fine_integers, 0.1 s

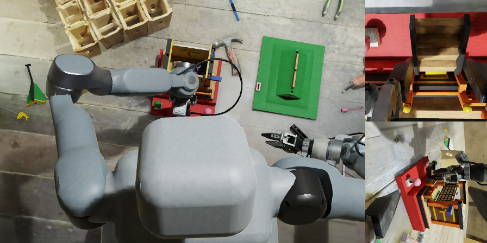R 169 -270 218, 27 88 -39, 20 34 92, 82. L 331 6 90, 0 0 -100, 18 98 0, 55. Camera 13 18 1544, 17 -1 -99, -3 -100 0
16922,-27036,21762,4925,24762,16729,8172,33114,596,8989,-2819,-31266,47,5465

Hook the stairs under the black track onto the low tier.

16907,-27018,21772,4934,24765,16726,8176,33713,347,9088,-2833,-31323,68,1402
